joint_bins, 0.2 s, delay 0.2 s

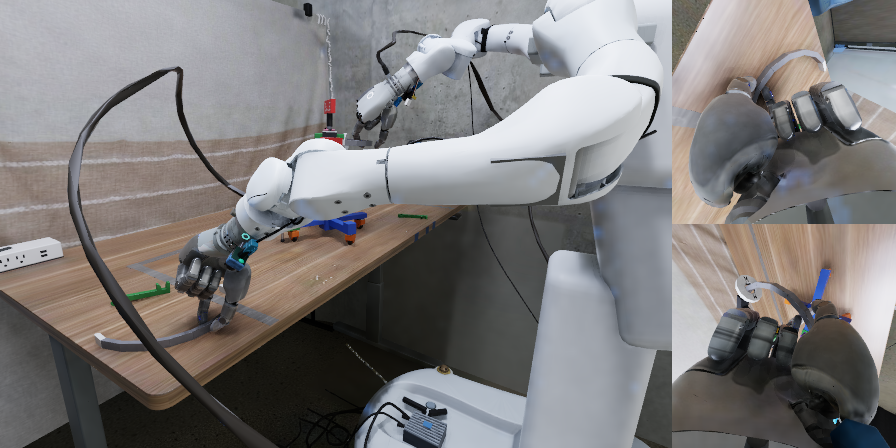R joints 56 -42 -117 -149 -27 -59 55, 455 -35 267, 26 -42 -87, -90 -44 -5, 26, tips -49 -144 233, -46 -177 233, -20 -142 134, 1 -143 131, 21 -149 123. L joints 81 55 -21 -92 68 -26 -20, 441 567 6, 0 50 -87, 100 1 0, 13, tips -62 154 216, -61 175 217, -32 149 122, -11 151 120, 9 157 112. Camera -16 916 329, 50 -82 -27, -85 -52 0

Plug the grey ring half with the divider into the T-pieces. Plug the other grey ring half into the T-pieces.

128 128 128 128 128 127 128 0 128 128 128 128 128 128 128 128 128 128 128 128 128 128 128 128 128 128 128 128 128 128 0 128 128 128 128 128 128 128 128 128 128 128 128 128 128 128
